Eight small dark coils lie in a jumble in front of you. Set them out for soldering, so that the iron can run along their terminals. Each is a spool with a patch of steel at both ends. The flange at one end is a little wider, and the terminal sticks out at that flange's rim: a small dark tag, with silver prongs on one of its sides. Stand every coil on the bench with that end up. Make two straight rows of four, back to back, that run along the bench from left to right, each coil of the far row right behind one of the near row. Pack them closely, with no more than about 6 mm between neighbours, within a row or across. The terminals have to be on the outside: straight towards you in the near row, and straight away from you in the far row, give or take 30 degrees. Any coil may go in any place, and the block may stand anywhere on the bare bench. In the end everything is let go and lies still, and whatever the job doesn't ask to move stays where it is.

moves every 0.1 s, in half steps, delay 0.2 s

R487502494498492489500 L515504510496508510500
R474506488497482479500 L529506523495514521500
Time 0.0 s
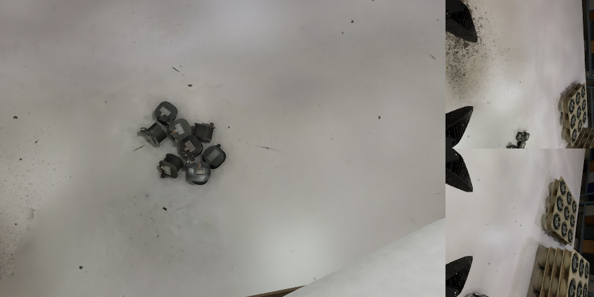C572 R611665329453558567582502557093e598656223 L402665263514558580598499483093e456645161

R441510474494460461500e575474460 L565512549487534542500
R419518463489442445500e612454461 L595520566481550558500e422444457
R402522452485428441500 L619522580478564561500e372434477
R397524451485420443500 L625528577474570561500
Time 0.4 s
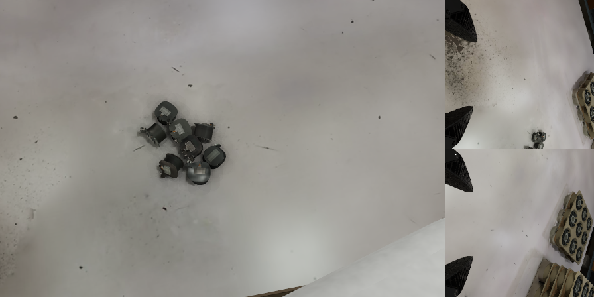C572 R601666325455573552564485575093e609651221 L410667272510569572590526464093e447640160

R398522451484416451500e617420564 L627526579475576557500
R400520453482414459500e608408596 L627524579473580552500
R404520452479412464500 L621524580474582550500
R406520454477410470500 L613524579474582548500
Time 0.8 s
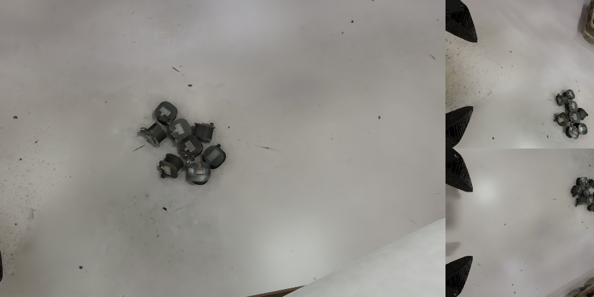C572 R580670315464591518504482598093e629638230 L434672288509584553544544422093e418628173

R426512470481428481500e506450616 L606528582472588548500e484510714
R444508481485448490500e494462590 L617528594467598551500e531540720
R475502492493474493500 L625528605466608549500e562536733
R490500498498492498500 L631522616466614545500e585514741
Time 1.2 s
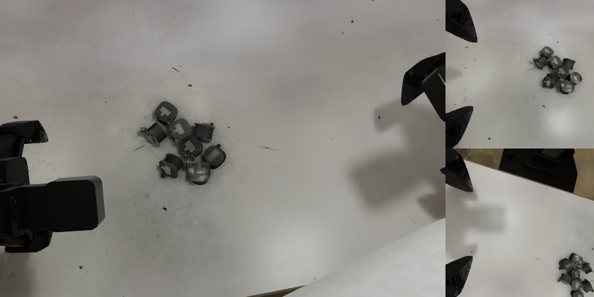C572 R564673307476596489452498588093e635628250 L453677300510594534491535407093e405623209

Re514472512 L621514615468608535500e597482726
Re520462513 L609510605470596523500e608454700
R504500501 L571504576482562513500
L541504547489534506500
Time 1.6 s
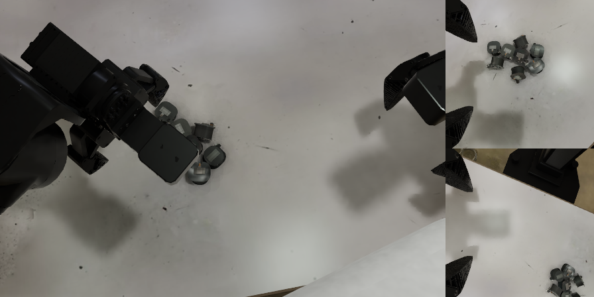C572 R563673307477597487449499586093e636624255 L478682319503600506423506436093e419625244

Re511476508 L517504519493514503500
Re513472508 L505500509e505480517
Le495484507
L493498503
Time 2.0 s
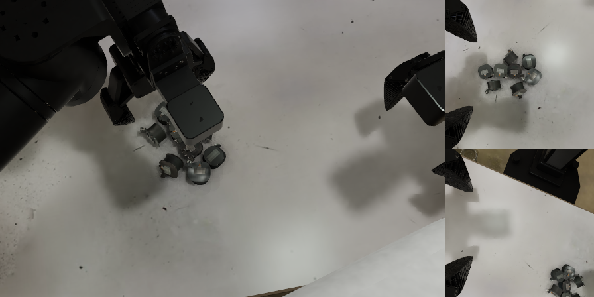C572 R563673307478597487449500586093e637621256 L484682324501600500415501448093e429620259

hold
hold
hold
hold
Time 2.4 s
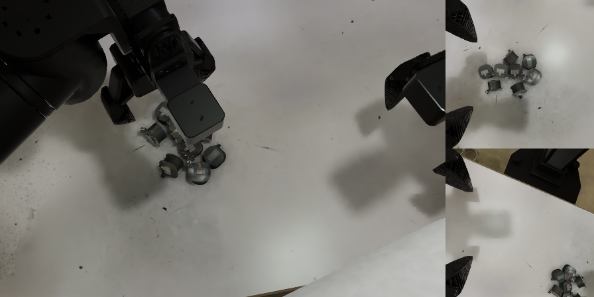C572 R563673307478597487449500586093e638620256 L483682325500600500415500448093e428619259

hold
hold
hold
L499512504506514501460
L497526508512526500460
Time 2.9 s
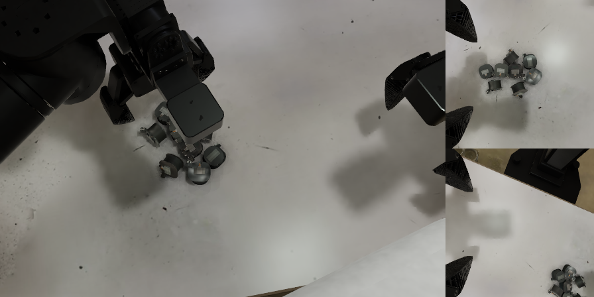C572 R563673307478597487449500586093e638619256 L483682325500600500415500448093e428618259

L492550511522548504463
L487568516531566507481
L489558508523554510495
L489540502515534508500
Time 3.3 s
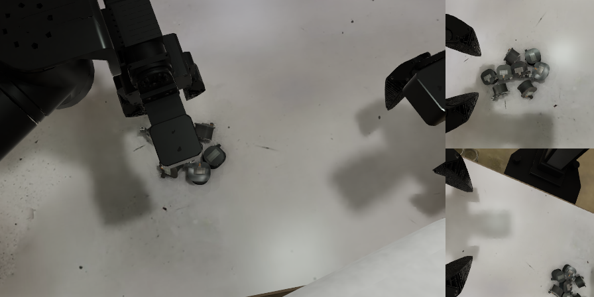C572 R563673307478597487449500586093e638619256 L483689328501599515404505474054e426618258

L499516504508516503500
L499506496
hold
hold
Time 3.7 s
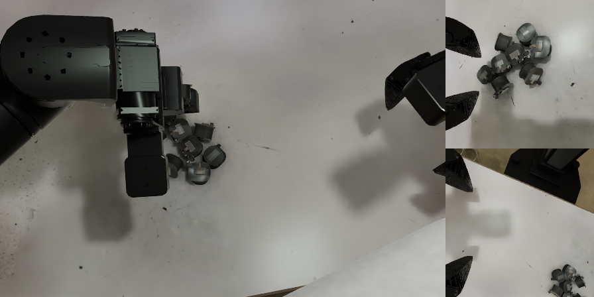C572 R563673307478597487449500586093e638619256 L481696329501597524400502495051e425618257

L502510502
L501522506
L501530506
L501534504
L502530500
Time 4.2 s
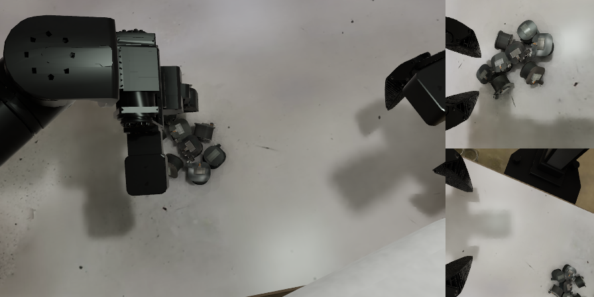C572 R563673307478597487449500586093e638619256 L481699330501597524400502495051e426618257

L504524501
L504516501
L504512499
L502508498
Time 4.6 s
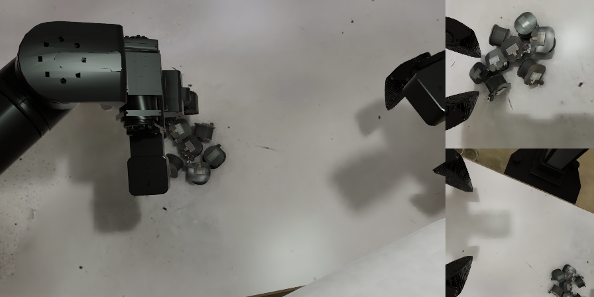C572 R563673307478597487449500586093e638619256 L481703331501597524400502495051e427620258

L505506497
L504504499498502500473
L505504497498502500473
L502500500500502500480
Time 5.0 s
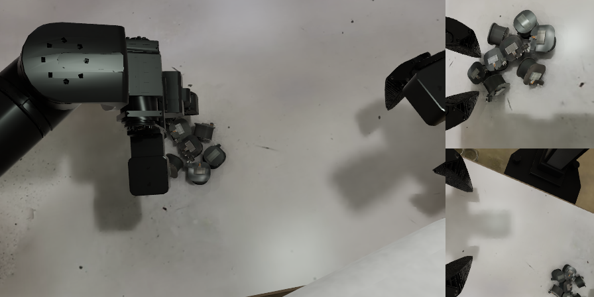C572 R563673307478597487449500586093e638619256 L481705331501597523400502496045e428620258

L502500500500500500490
L502500500500500500490
L502500500500500500490
L502484500
L500468500
L499442504
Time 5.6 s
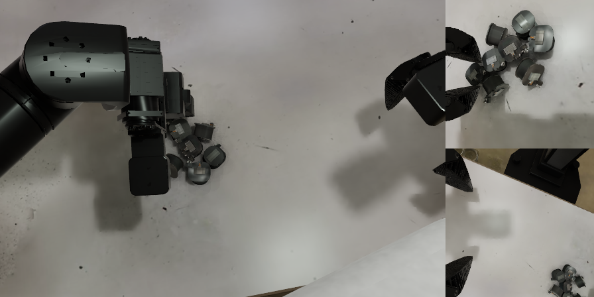C572 R563673307478597487449500586093e638619256 L481704330501597522400502496035e427619258

L495426503
L506444491502504500490
L512472478502506500490
L531492434500512500490
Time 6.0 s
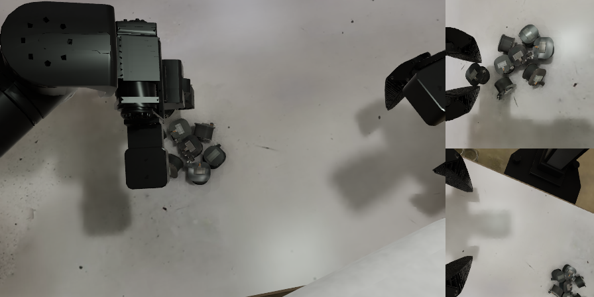C572 R563673307478597487449500586093e638619256 L482692330501597523400502497035e425617258

L544500402500518500490
L556504377498524500490
L557504373498526500490e487542455
L559502372498526500490e493544456
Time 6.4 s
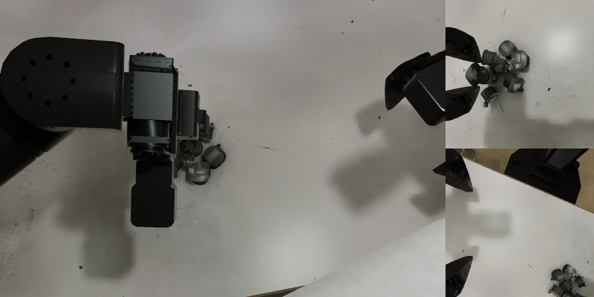C572 R563673307478597487449500586093e638619256 L490691313503597523400501508035e422620253

L563502370498524498490
L557508384500522498490
L550516391500520498490
L530524428498512500490
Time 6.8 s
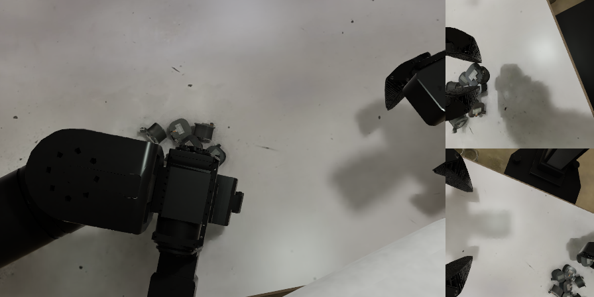C572 R563673307478597487449500586093e638619256 L500691292507597522403501523035e421626246

L515532458498508500490
L504520486
L502508490
hold
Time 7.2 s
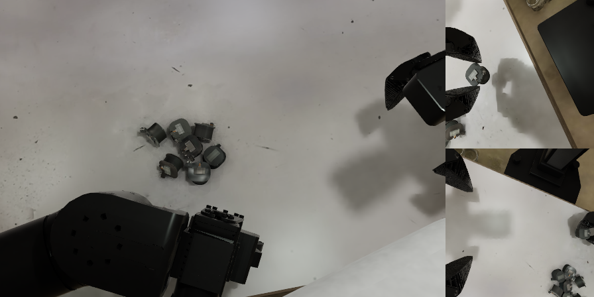C572 R563673307478597487449500586093e638619256 L506696279509597522405502532035e421631242

hold
L500512500500496498490
L500524500503492496490
L498528498502494498490
L499528496
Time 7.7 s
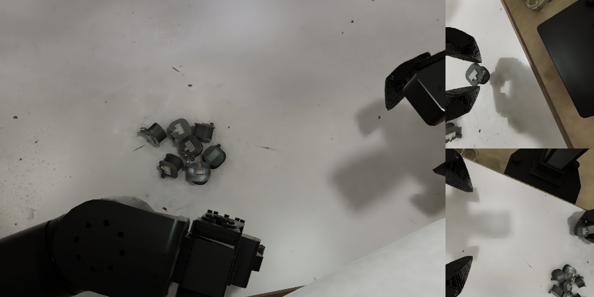C572 R563673307478597487449500586093e638619256 L506698279510597523404503529035e421632241

L498522498
L498518498
L500514498
L500514498
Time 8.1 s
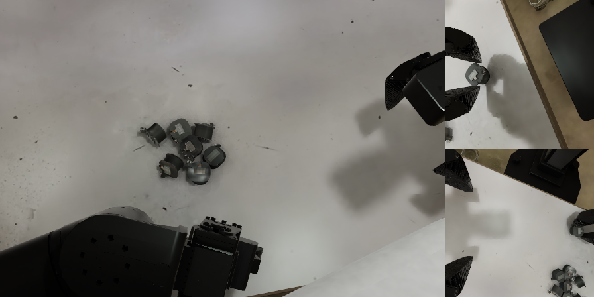C572 R563673307478597487449500586093e638619256 L506702279510597524404503528035e421633239

L500508498
hold
hold
hold
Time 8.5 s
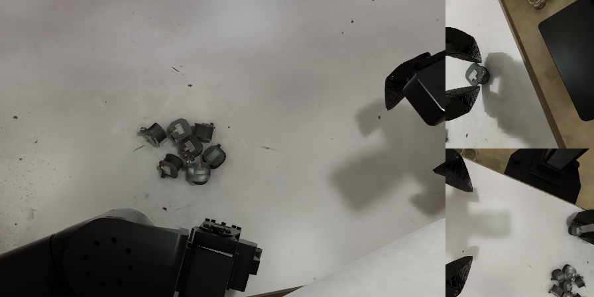C572 R563673307478597487449500586093e638619256 L506704279510597524404503528035e421633239

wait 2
L500502500
L500504500
L500502500500500500514
L500502500500500500509
L500500500500500500506
hold
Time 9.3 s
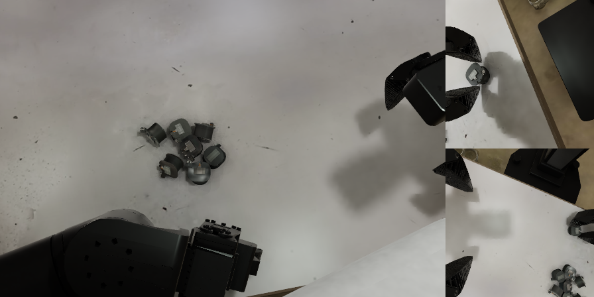C572 R563673307478597487449500586093e638619256 L506704279510597524404503528039e421634239

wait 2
L500498500
L500496500
L498476498
L499456496
L496450510502506498500
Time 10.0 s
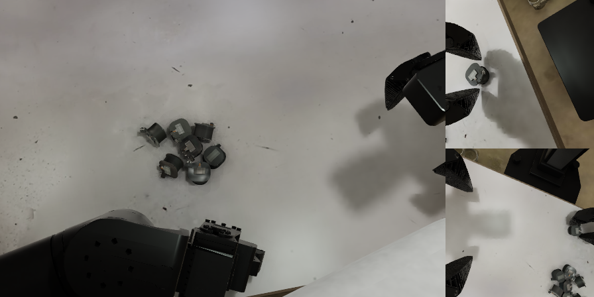C572 R563673307478597487449500586093e638619256 L506703278510597523404503529043e421633239

L493454519504512501500
L482470560510540502500
L477486593514566502500
L461492631521578507500
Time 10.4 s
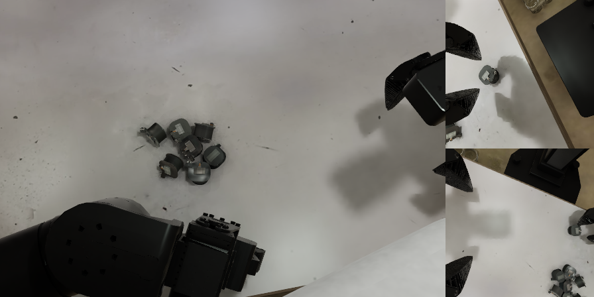C572 R563673307478597487449500586093e638619256 L506695280515596522410504544043e420628244

L461490640525588508500
L467488616523572508500
L470490596519566507500e483426532
L474492563513544508500e484442522
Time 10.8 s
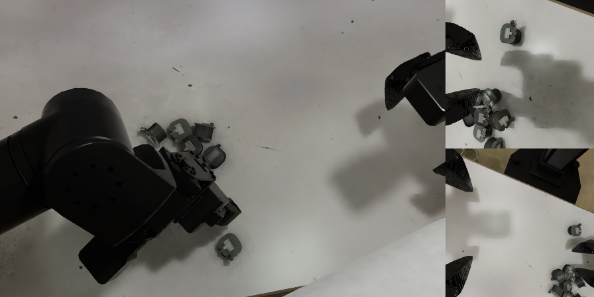C572 R563673307478597487449500586093e638619256 L501695302525593526442493581043e420618253

L477494531507524507500e490464511
L491496507502506502500
hold
L497498504
